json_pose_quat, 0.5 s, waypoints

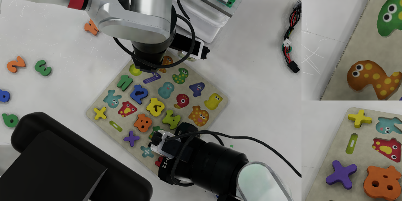R 200 -28 20, -11 82 -56, 99 13 0, 0. L 367 93 19, 0 0 -100, -94 -33 0, 36. Camera 148 -45 826, 15 10 -98, 54 -84 0
{"right": {"position": [0.200, -0.028, 0.020], "rotation": [0.351, -0.582, -0.666, -0.309], "gripper": 0.000}, "left": {"position": [0.367, 0.093, 0.019], "rotation": [0.002, 0.815, -0.579, 0.000], "gripper": 0.036}}

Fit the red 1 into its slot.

{"right": {"position": [0.200, -0.031, 0.018], "rotation": [0.347, -0.585, -0.667, -0.304]}, "left": {"position": [0.367, 0.093, 0.018], "rotation": [0.002, 0.814, -0.581, 0.000], "gripper": 0.051}}
